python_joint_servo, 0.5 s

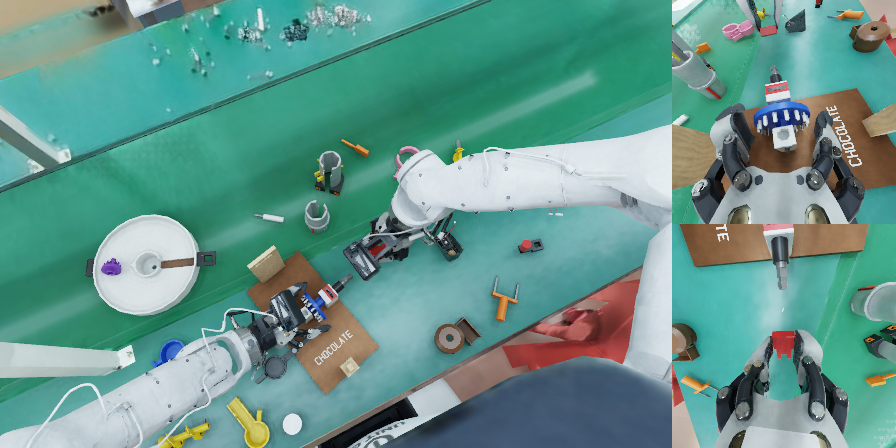R joints 21 -47 -47 -97 -32 -39 20, 375 -171 87, -8 35 -93, 98 19 -1, 28. L joints 9 -62 47 -84 33 -1 36, 337 -6 53, 12 -93 -36, -99 -10 -10, 87. Camera 216 4 910, 29 -14 -95, -44 -90 0
right.servo_j([0.375, -0.823, -0.823, -1.693, -0.553, -0.675, 0.342])
right.gripper.move(0.028)
left.servo_j([0.165, -1.076, 0.813, -1.465, 0.573, -0.022, 0.634])
left.gripper.move(0.087)

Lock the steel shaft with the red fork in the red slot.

right.servo_j([0.250, -0.737, -0.729, -1.595, -0.728, -0.778, -0.097])
right.gripper.move(0.000)
left.gripper.move(0.089)
